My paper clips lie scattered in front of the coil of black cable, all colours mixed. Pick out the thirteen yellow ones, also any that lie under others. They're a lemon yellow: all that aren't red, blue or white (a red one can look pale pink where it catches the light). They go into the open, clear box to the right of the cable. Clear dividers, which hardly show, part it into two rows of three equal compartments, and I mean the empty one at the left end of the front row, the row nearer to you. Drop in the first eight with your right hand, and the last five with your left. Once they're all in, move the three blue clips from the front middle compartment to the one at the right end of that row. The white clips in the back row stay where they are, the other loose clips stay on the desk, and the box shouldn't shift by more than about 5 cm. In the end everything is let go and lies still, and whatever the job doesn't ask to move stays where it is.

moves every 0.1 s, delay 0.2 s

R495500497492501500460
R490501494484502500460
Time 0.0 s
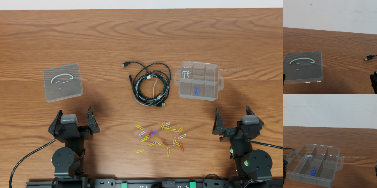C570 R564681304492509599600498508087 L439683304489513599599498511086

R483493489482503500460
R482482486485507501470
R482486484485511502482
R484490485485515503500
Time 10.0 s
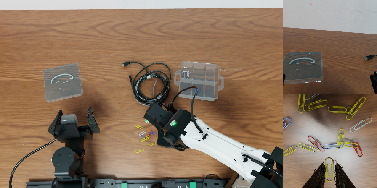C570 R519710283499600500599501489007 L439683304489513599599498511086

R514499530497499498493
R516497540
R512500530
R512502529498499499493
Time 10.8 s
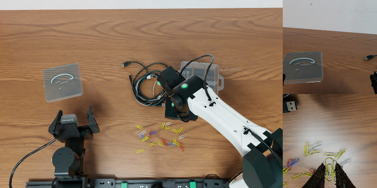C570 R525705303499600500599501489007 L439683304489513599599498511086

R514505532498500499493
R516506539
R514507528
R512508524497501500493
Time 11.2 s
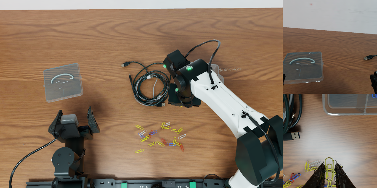C570 R528703316499600501599501488007 L439683304489513599599498511086

R511509521497501500493
R511510521497501500493
R510511517497501500493
R509510514497501500493
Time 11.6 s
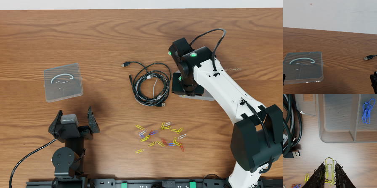C570 R531703324499600501599501488007 L439683304489513599599498511086

R508509510497502500493
R507511508497502500493
R507512508497502500493
R507514508497502500493
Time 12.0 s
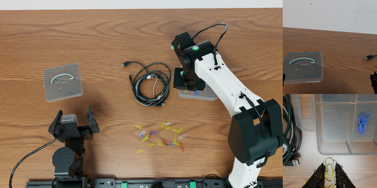C570 R532703328499600501599501488007 L439683304489513599599498511086

R508514509497502500493
R508513508497502500493
R507512506497502500493
R506511504497502500493
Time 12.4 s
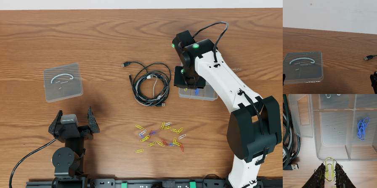C570 R533704330500600501599500488007 L439683304489513599599498511086

R505510502497502500493
R505510502497502500493
R505510502497502500493
R505510502497502500493
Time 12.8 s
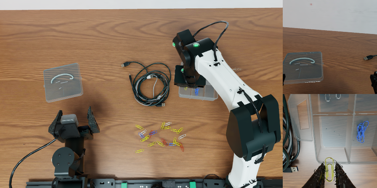C570 R533705331500600501599500488007 L439683304489513599599498511086

R504509501497502500493
R502505500
hold
hold
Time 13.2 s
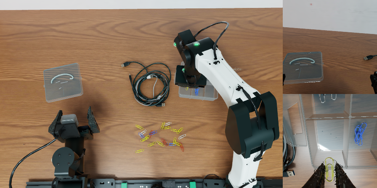C570 R535707332501600498599499487007 L439683304489513599599498511086

hold
R500508500
R501515500498501500493
R501515498497500499493
R501519497
R500517498
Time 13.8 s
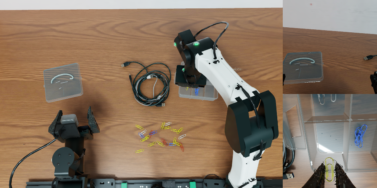C570 R535709332501600498599499487007 L439683304489513599599498511086

R500517497
R502518493498500500493
R503516491
R503516491
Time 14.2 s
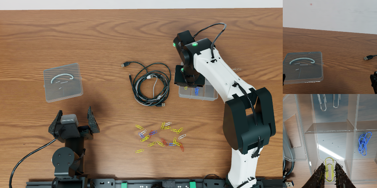C570 R534711334500600499599500486007 L439683304489513599599498511086

R502516494498500500493
R501517494
R502517492
R503515491497500499493
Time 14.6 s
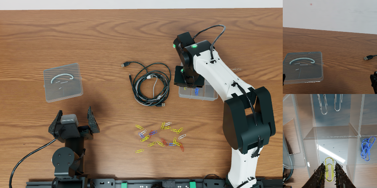C570 R534714335500600500599501486007 L439683304489513599599498511086

R503513491497500499514
R503511490497500499505
R503510491
R503510491
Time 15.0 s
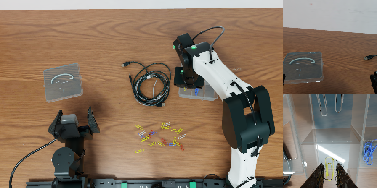C570 R534715335499600500599501486012 L439683304489513599599498511086

R502509492
R502506493
R501504496
R500502498
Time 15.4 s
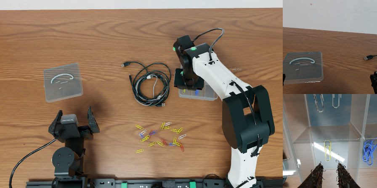C570 R535717333500600498599500486012 L439683304489513599599498511086

hold
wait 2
R498494506503500501500
R497488512505500502500
R498477513504500501500
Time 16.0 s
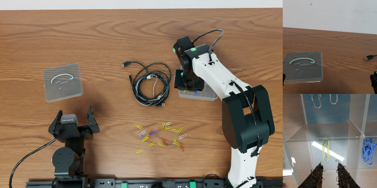C570 R535718332500600498599499486012 L439683304489513599599498511086

R498467515504500501500
R498461516505500502500
R498462513505500502500
R493469499503505501500
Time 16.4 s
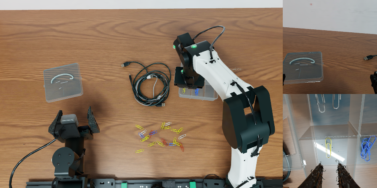C570 R534713334500600499599500486012 L439683304489513599599498511086

R487474490504510501500
R480478478504514501500
R474479468504515501500
R474482465504515501500
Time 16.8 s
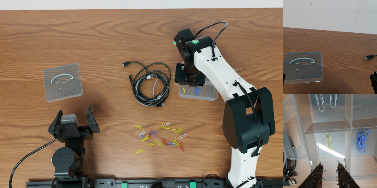C570 R534709333500600497598499481012 L439683304489513599599498511086

R475487466504515502506
R476490465504516502506
R476491464503516501500
R475492464503516501500
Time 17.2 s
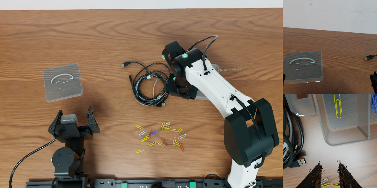C570 R527708323501600497596499472014 L439683304489513599599498511086

R475494465503517502500
R477495466503517502500
R477496465503517502500
R477498465503517502500
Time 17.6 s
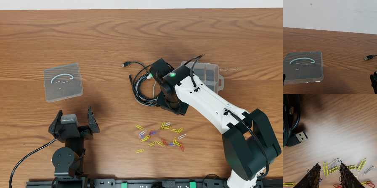C570 R519710309502600497591497459017 L439683304489513599599498511086

R477498465503516502500
R478501465503517502500
R478502467503517502500
R481501470502516502500
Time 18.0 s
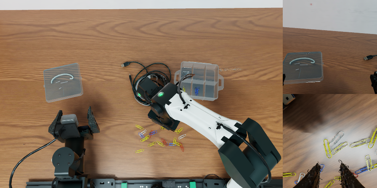C570 R513713299502600497586497449017 L439683304489513599599498511086

R486497480502513502500
R489497484502513502500
R489499486503512502500
R489500485502511502500
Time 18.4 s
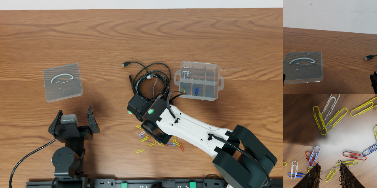C570 R507717288502600497578496438017 L439683304489513599599498511086

R491499487502510501500
R493498489502509501500
R495498492502506501500
R495499493501507501500
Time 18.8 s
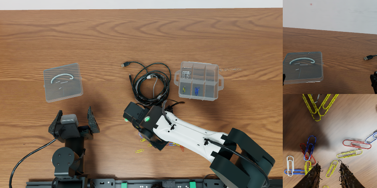C570 R505718285502600498573497432017 L439683304489513599599498511086

R495499494501508501500
R494500492501508501500
R495502491501509500500
R496502492500507500500
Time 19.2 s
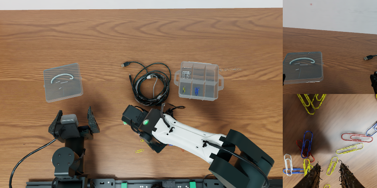C570 R503719283501600498567498426017 L439683304489513599599498511086

R497501494500505500500
R499500496500503500500
R499500496
R499500496
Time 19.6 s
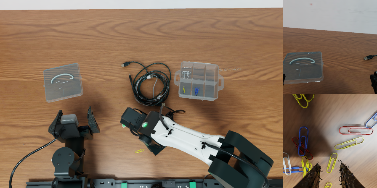C570 R502720282500600498563499422017 L439683304489513599599498511086

R499500496
R499499497
hold
hold
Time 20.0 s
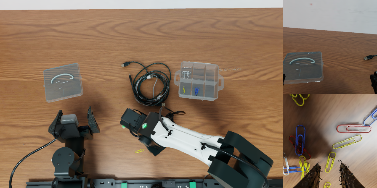C570 R502720281500600498562498422017 L439683304489513599599498511086

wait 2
R500503500
R500506500
R500508499
R502510499
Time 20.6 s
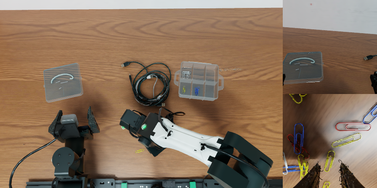C570 R502720281500600498562499421017 L439683304489513599599498511086

R502511499
R503512500
R502511500
R502508500
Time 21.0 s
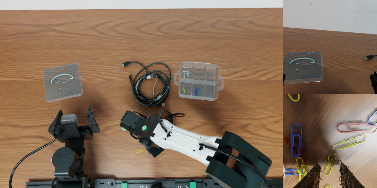C570 R501722281499600499562500421017 L439683304489513599599498511086

R502506500
R502504500
R502504500
R502504500
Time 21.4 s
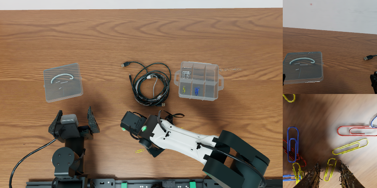C570 R502724281500600499562499421017 L439683304489513599599498511086

R502504500
R502503500
R501502500
R501503500
R501502500
R501502500
R501502500
R501502500500500499482
R501502500500500499482
R502502500500500499494
R502502500500500499493
R502502500500500499493
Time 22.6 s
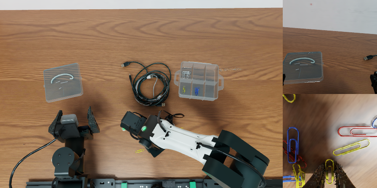C570 R501724281499600499562499421007 L439683304489513599599498511086

R496493503501500501493
R490484507503500503493
R490479507503500503493
R491475507503500503493
R493474505502500503493
R495473504502500502493
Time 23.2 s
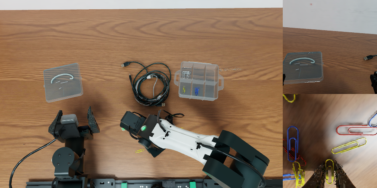C570 R502723280501600498562498421007 L439683304489513599599498511086

R495475504503500503493
R493478506504500505493
R491481507504500505493
R492482506504500505493
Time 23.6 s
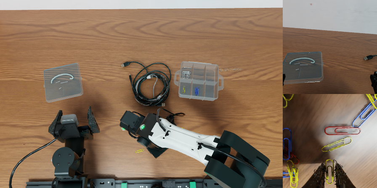C570 R504721279505600496562494422007 L439683304489513599599498511086

R491483506504500505493
R491483507504500505493
R491483507504500505493
R491483507504500505493
R492485507503500504493
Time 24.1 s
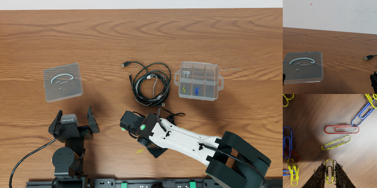C570 R504720279504600496562494422007 L439683304489513599599498511086

R494490505502500503493
R498496502
hold
hold
